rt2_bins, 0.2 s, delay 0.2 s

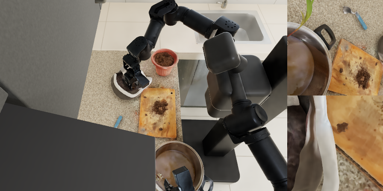R 462 -131 65, 0 0 -100, 77 64 0, 37. L 273 432 245, 22 -60 -77, -94 -35 1, 41. Camera 383 551 1054, 1 -53 -85, -100 -2 0

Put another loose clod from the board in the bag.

0 120 145 156 128 127 127 163 128 128 128 128 128 128 159
